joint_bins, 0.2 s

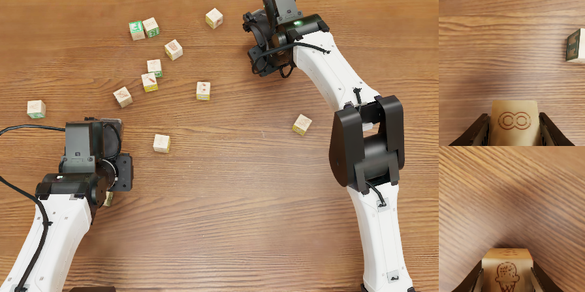R joints 17 147 126 -47 -7 -14, 552 -56 23, 33 23 -91, 55 -83 -1, 30. L joints 1 72 37 -27 2 2, 285 245 71, 46 -4 -89, -5 -100 3, 29. Camera 33 48 892, 33 -1 -94, 0 -100 1

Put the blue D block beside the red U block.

127 122 126 123 127 127 0 105 143 148 100 120 106 0
